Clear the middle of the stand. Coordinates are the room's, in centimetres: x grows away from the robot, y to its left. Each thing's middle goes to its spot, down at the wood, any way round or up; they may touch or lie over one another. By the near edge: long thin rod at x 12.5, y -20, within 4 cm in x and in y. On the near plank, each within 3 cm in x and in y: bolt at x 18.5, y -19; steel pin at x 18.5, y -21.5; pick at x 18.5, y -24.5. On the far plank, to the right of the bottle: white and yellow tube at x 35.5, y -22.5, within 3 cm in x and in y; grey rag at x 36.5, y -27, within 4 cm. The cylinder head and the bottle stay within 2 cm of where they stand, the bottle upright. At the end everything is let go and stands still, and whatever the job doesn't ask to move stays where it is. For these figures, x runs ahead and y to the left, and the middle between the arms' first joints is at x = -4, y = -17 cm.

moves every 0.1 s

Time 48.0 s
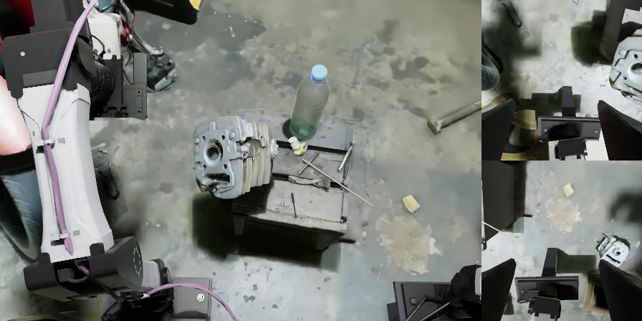C565 R619642333504589546600500493087 L439645340503589546600497500087

R491509499501496500500
R482519499502491500500
R473525496503487500491
R468524494504485500491
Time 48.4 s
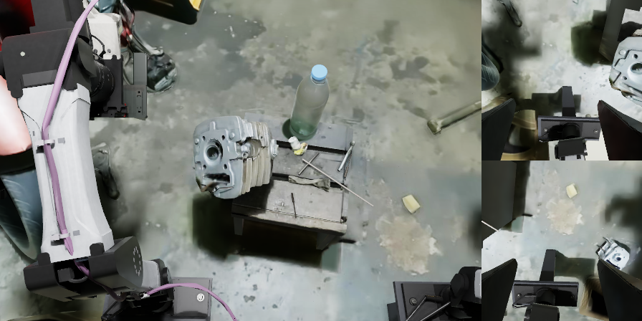C565 R614650333500588547600499501082 L439645340503589546600497500087

R466524494505484501494
R476515495504489501500
R476516495503489502493
R473519497504487501494
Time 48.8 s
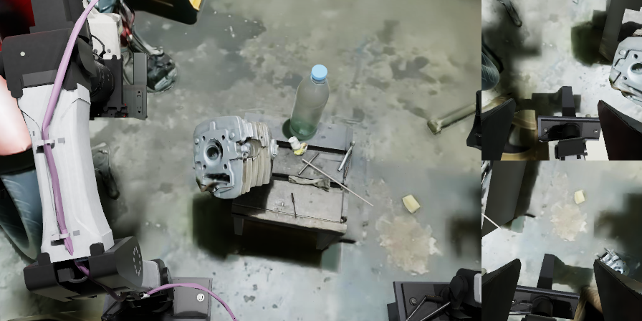C565 R607658333494587549599499514075 L439645340503589546600497500087

R466525496504484502500
R475516496503488502500
R476516495503488502493
R472519497505487502493
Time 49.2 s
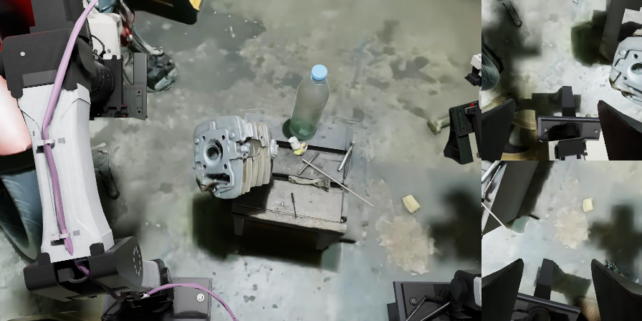C565 R599666332487586550596498528069 L439645340503589546600497500087

R466525495504484502500
R476517495502489501500
R476517495503489501494
R473519497505487502494
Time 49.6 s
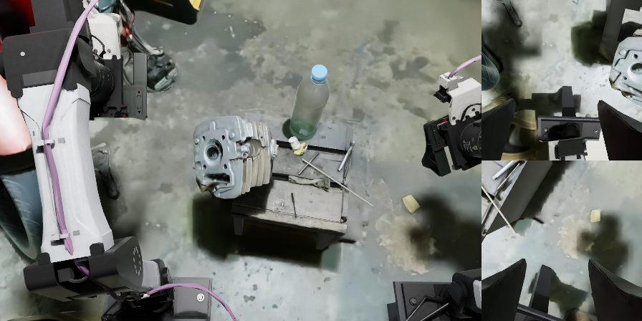C565 R590675332480584551592498540063 L439645340503589546600497500087

R468525495504485502500
R477517495502489501500
R477518495502488501493
R473520497504487502493
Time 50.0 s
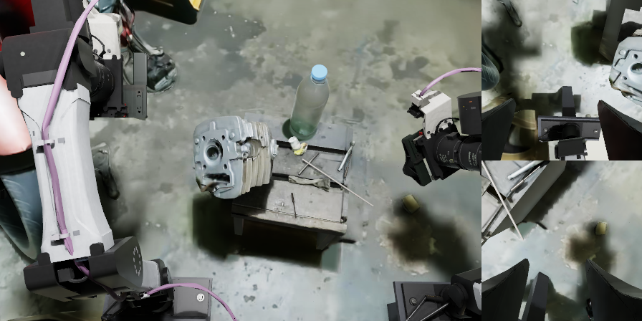C565 R583683331473582550586496552057 L439645340503589546600497500087

R468527495503484502500
R477518494501488501500
R477519494501488501493
R472523497502487501493
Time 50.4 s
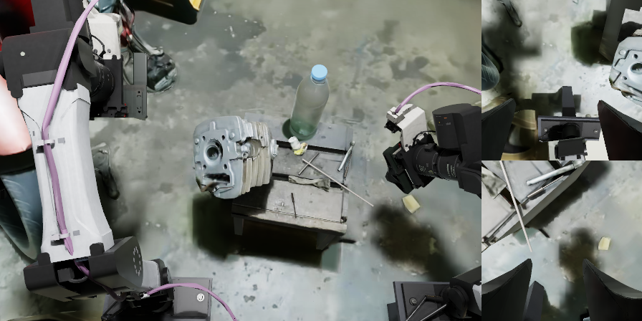C565 R575690331466580549578494562051 L439645340503589546600497500087

R468531494501484501500
R477523493500488500500
R480521493500488500495
R480518496501487501495
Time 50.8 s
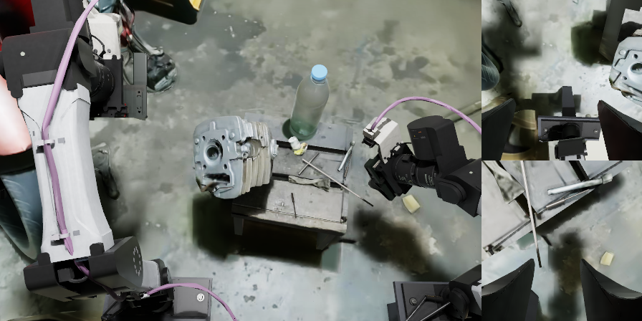C565 R568697330461579547570493571047 L439645340503589546600497500087

R480521495500487501500
R485516493499489500500
R489513493498493500500
R491511495497496500500
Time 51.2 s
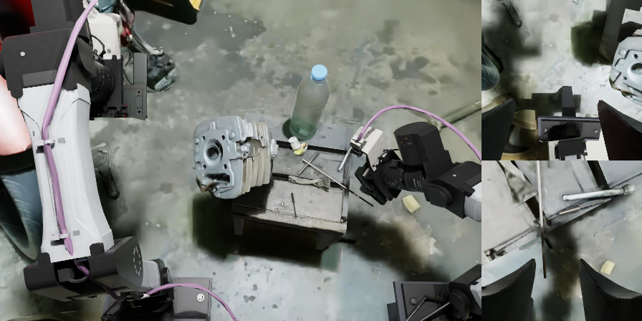C565 R564703329458580543563492577045 L439645340503589546600497500087

R493512495497497500500
R494511495497498500500
R494510495497498500500
R494509496497498500500
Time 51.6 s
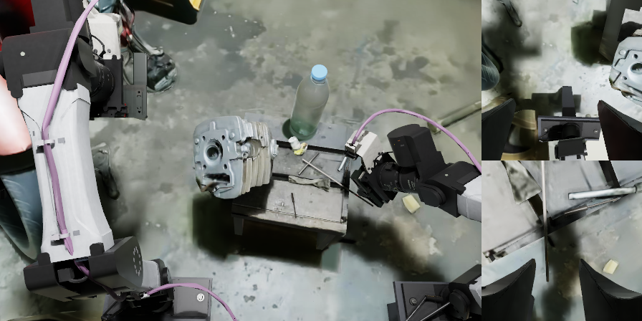C565 R564707329458582539562494578045 L439645340503589546600497500087

R494510496497499500500
R494509496497499500500
R495506496
R496503497
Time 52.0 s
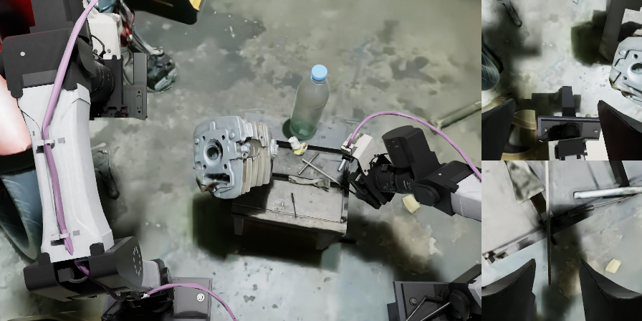C565 R563709328459583537561495579045 L439645340503589546600497500087

R496501498
R496501498
R496501498
R496501498
R497501498
R497501498
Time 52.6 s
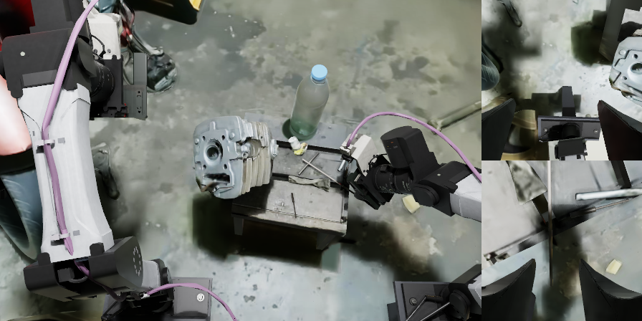C565 R562710328459583537561495579045 L439645340503589546600497500087

R498501499
hold
hold
hold
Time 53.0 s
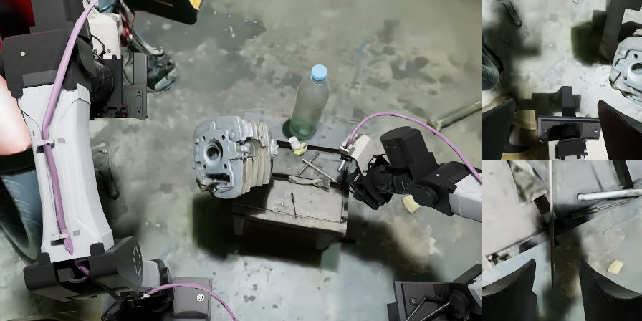C565 R562710328458583537561496579045 L439645340503589546600497500087

hold
R501507497497500498500
R502515494493500496500
R503520493491500495500
R503519493492500495500
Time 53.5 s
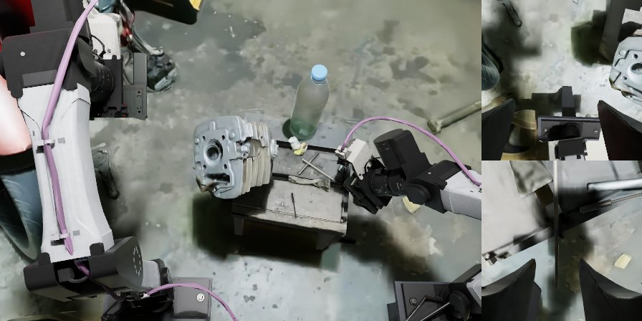C565 R563716325462588530561499579045 L439645340503589546600497500087

R501509498496500497500
hold
R499497502
R499496503
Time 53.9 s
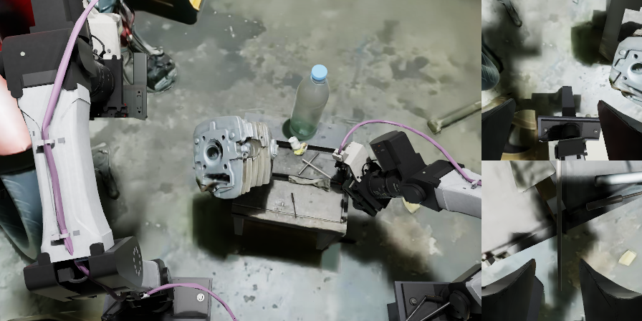C565 R563718324464589527561501579045 L439645340503589546600497500087

R499496503501500500460
R499496504501500500460
R498496504501500500476
R498496505
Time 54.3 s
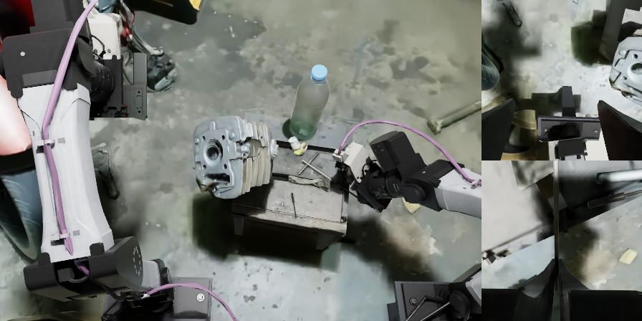C565 R563718324464589526561501579003 L439645340503589546600497500087

R498496505
R499497504
R500499502
hold
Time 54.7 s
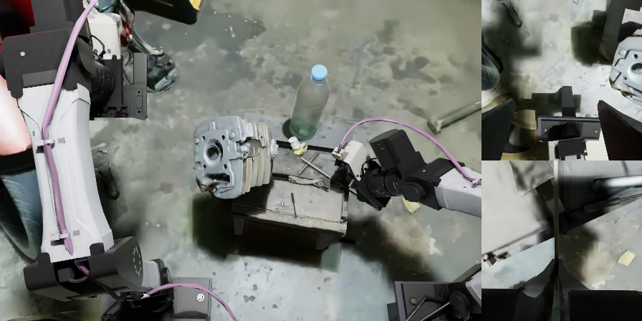C565 R563717325464589527561501579003 L439645340503589546600497500087

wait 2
R499492503503500501498
R497484506506500503498
R496475508509500505498
R494467510512500507498
R496474508509500505498
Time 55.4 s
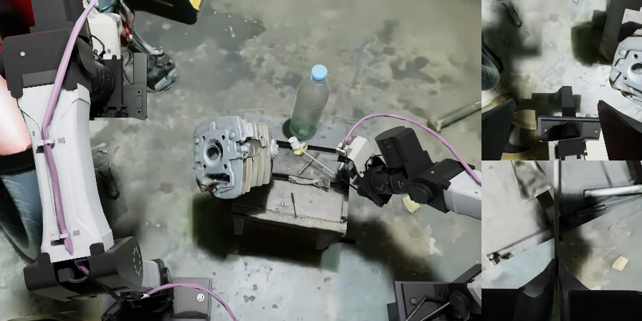C565 R562711327460585534561497579003 L439645340503589546600497500087

R498485504505500503498
R499494502
R500495501
R500495501
R500495501
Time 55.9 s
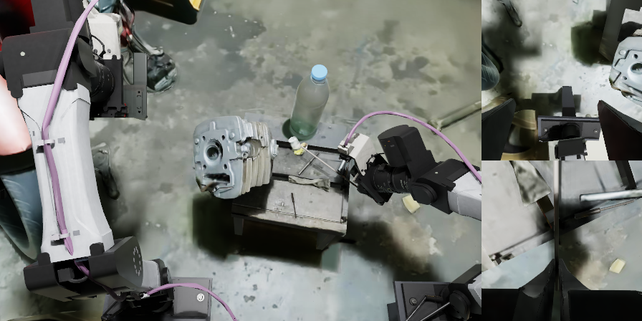C565 R561709327459584535561497579003 L439645340503589546600497500087

R500495501
R500497501
hold
hold
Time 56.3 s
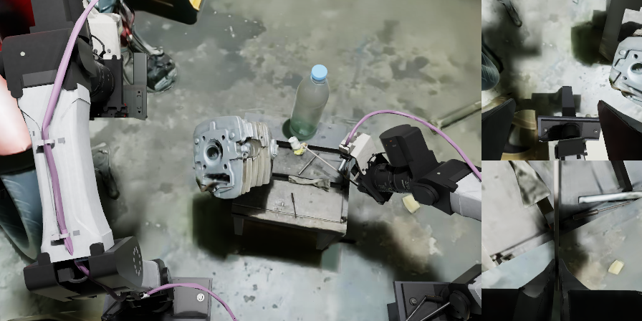C565 R561708328458583536561496579003 L439645340503589546600497500087

hold
R498500493501495500498
R495499487501491499498
R491500476501484498498
R488504466501479497498
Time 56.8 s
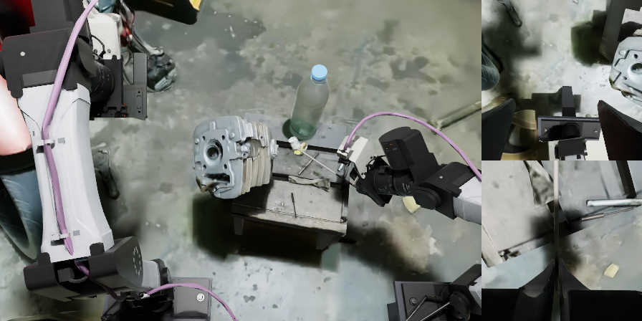C565 R559706325455582535554493584003 L439645340503589546600497500087

R487506461500475497498
R488509458500474496498
R490510462500474496498
R492511465500473496498
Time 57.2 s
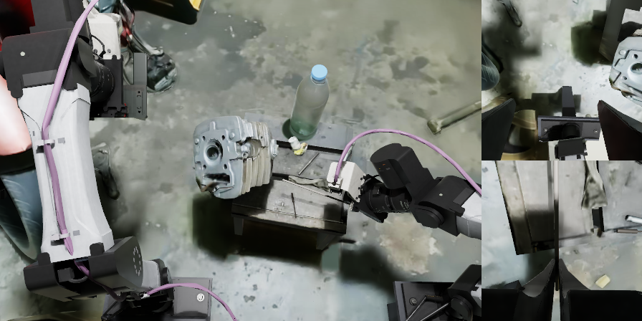C565 R554705315450583526531489595003 L439645340503589546600497500087

R497519470496480494498
R500526473493486492498
R503529476491491491498
R507530481490495491498
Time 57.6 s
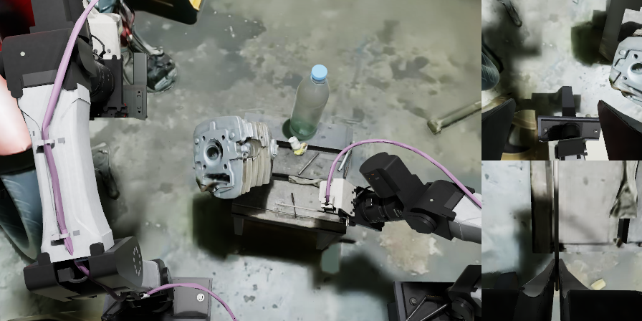C565 R552708310451585518518490598003 L439645340503589546600497500087

R509527486491497493498
R509524488492497494498
R508522489492498494498
R508521489492498494498
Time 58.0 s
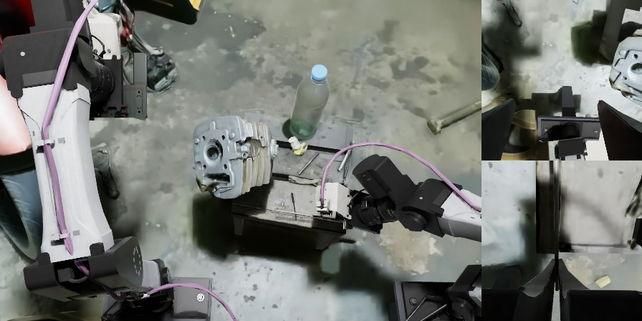C565 R553713308456589512515494599003 L439645340503589546600497500087

R508520490492498495498
R507518491493498495498
R506514492494498497498
R505511493495499498498
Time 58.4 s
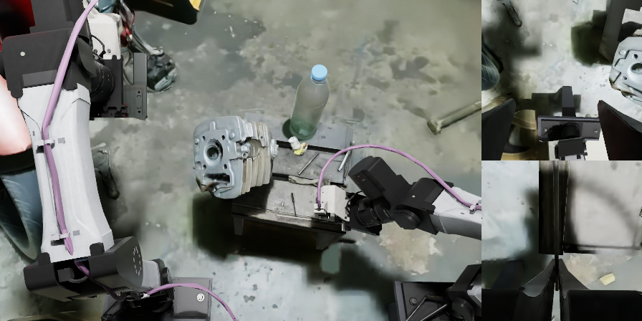C565 R554716308459591509514497599003 L439645340503589546600497500087

R504509494496499498498
R504509493496499498498
R504509494496499498498
R504509494496499498498
R503507494497499499498
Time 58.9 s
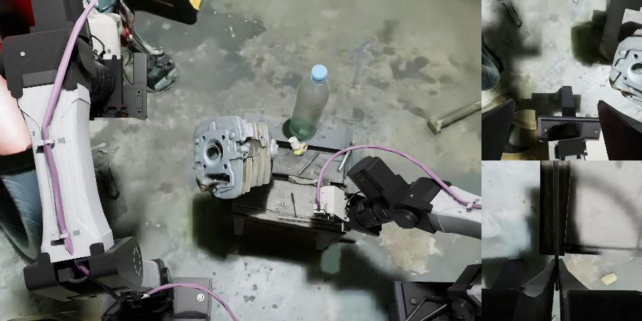C565 R555717307459591507514499599003 L439645340503589546600497500087

R503505495
R503504496498500499519
R503503497498500499519
R502502498499500499514
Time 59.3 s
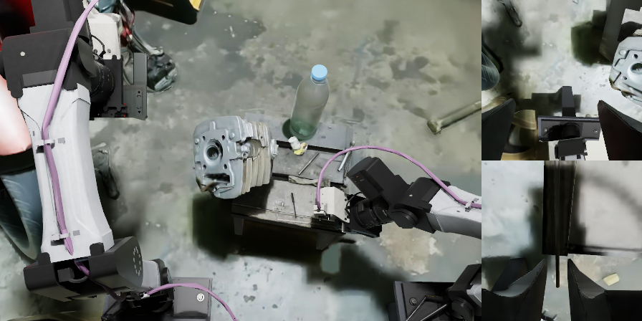C565 R555717306460591505514500599021 L439645340503589546600497500087

R502501499
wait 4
R497489503504500504500
R493477507508500508500
R490466510511500511500
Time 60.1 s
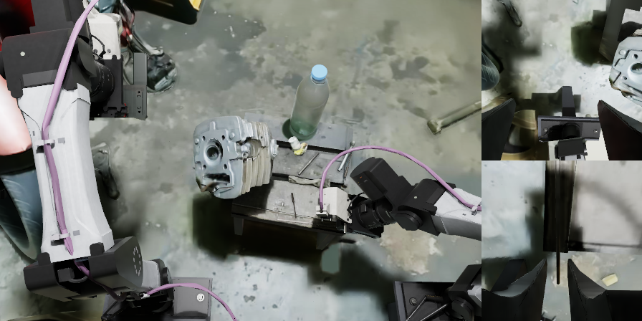C565 R555715307457590508513497599021 L439645340503589546600497500087

R488461512513500512500
R483472521509500514509
R478481530506500516509
R480489526503499513505
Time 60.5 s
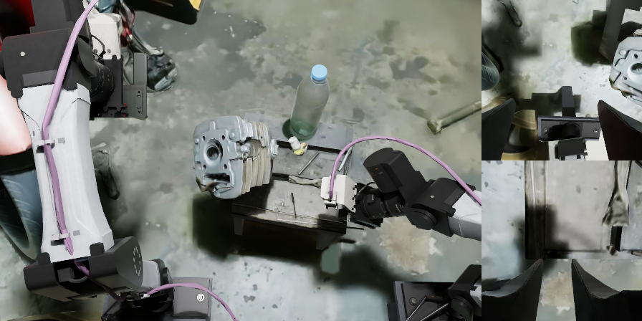C565 R551708313445582517516490598029 L439645340503589546600497500087

R477490526502498514511
R471485532503497517511
R470484535503497517506
R468483536503496519511
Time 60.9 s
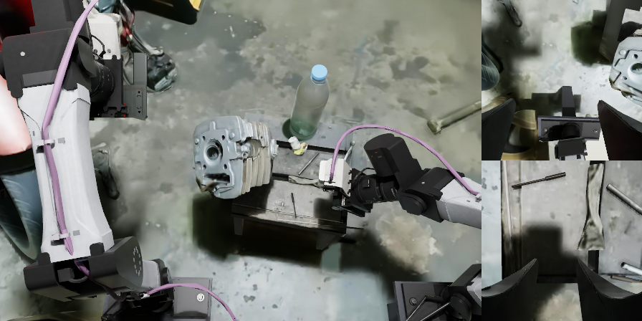C565 R546709321436575518517492598040 L439645340503589546600497500087

R466482537504496521511
R472483530503497518507
R477493520499497512500
R481499516496498508500
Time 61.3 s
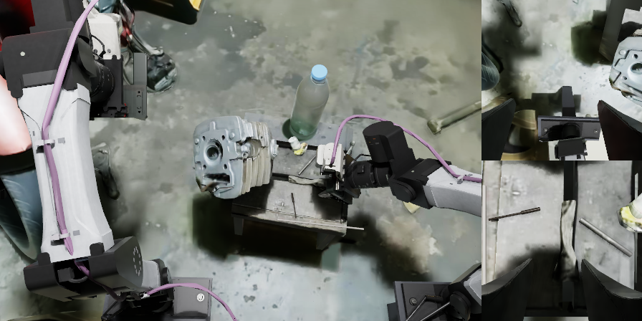C565 R539709330424563517516493598050 L439645340503589546600497500087

R483503516496499506500
R487497514498500505500
R489495511499501504500
R490495510499501503500
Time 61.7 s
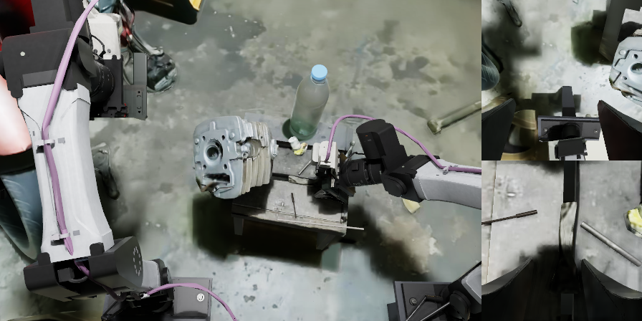C565 R538713331423563513515498599050 L439645340503589546600497500087

R490497510
R491498509499501502500
R491497509499501502500
R492500508498501501500
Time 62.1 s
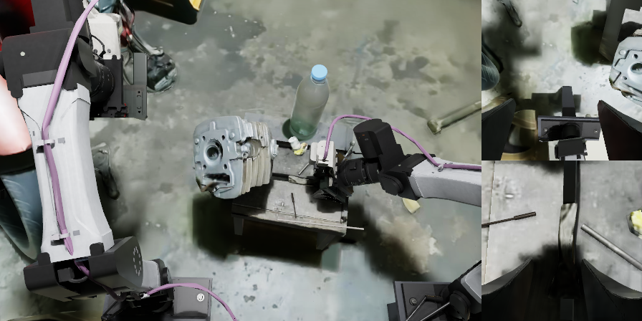C565 R537715331423563512515499599050 L439645340503589546600497500087

R494503507
R495503506498502500500
R497503506
R497503506
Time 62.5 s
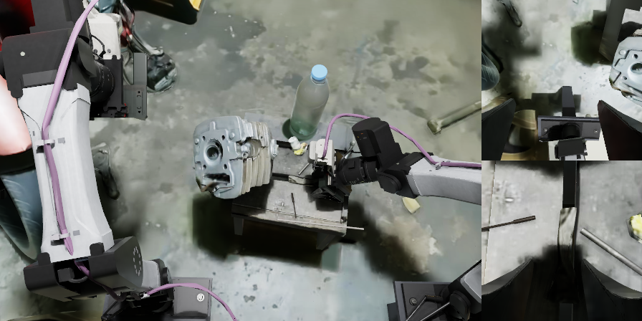C565 R536715332422562511514501599050 L439645340503589546600497500087

R498503506
R498503505
R498503505
R499503504
R500503503
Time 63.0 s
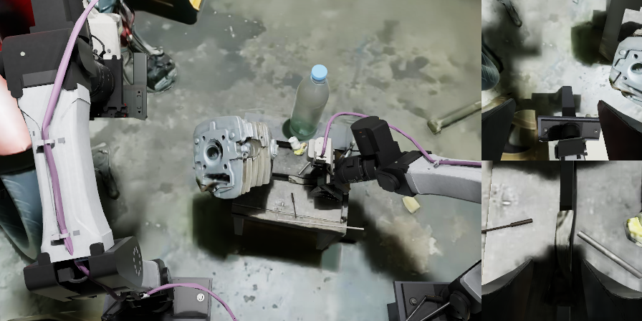C565 R535715333422562511515501599050 L439645340503589546600497500087

R500503502
R501503502
R501503501
R501503501
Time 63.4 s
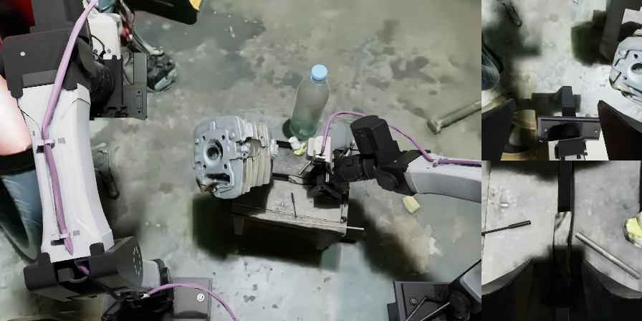C565 R535715333422562511515502599050 L439645340503589546600497500087

R502503500
R502503500
R502502500500500498460
R502502500500500498460
R502502498499500499468
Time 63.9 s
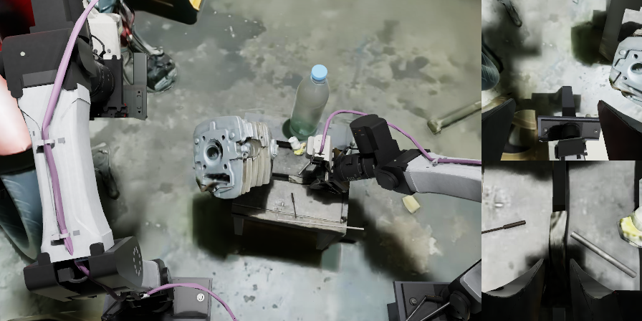C565 R535715334423562513517501599026 L439645340503589546600497500087

R501501497500499499476
R501502497499499499476
R501501498500499499476
R500493501502500501490
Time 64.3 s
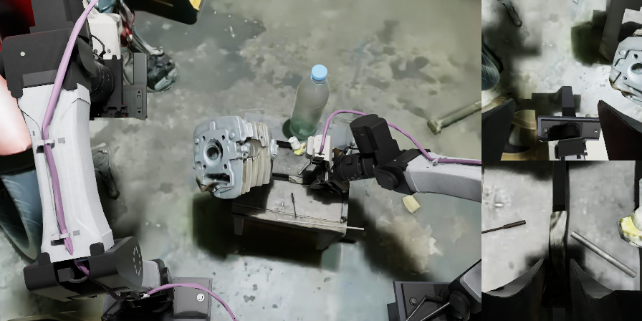C565 R535715334423562513517501599025 L439645340503589546600497500087

R499484502505500503490
R498476504507500504490
R497468504509500505490
R495468505509499506490
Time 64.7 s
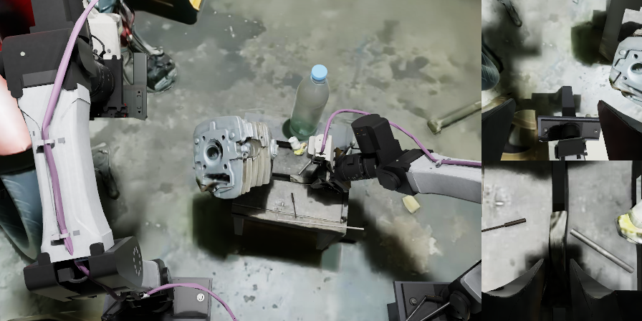C565 R536713334423563514518499598025 L439645340503589546600497500087

R495472505508499506490
R495479503505498505490
R496481502505498504490
R495481502505498505490
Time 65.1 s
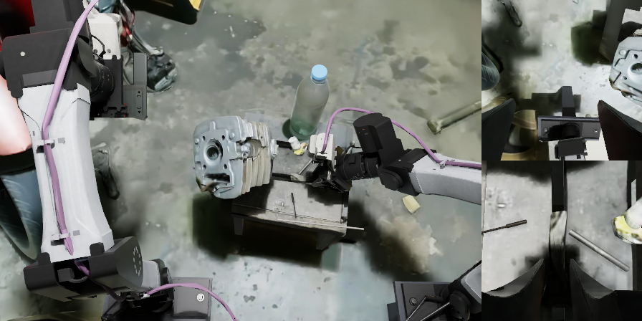C565 R536711334423562515518498598025 L439645340503589546600497500087

R494480504506498505490
R495482503505498505490
R496488501503498503490
R497494500502498502490
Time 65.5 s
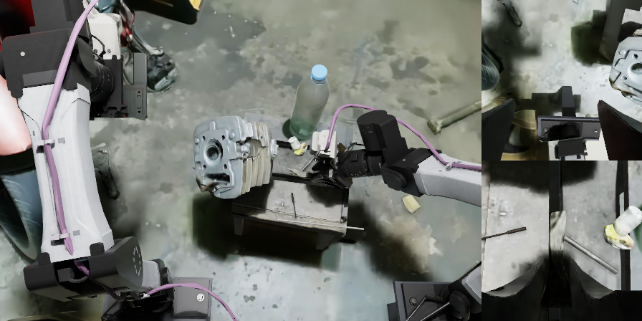C565 R535707335421559517517495598025 L439645340503589546600497500087

R498497500
R499498500
hold
hold
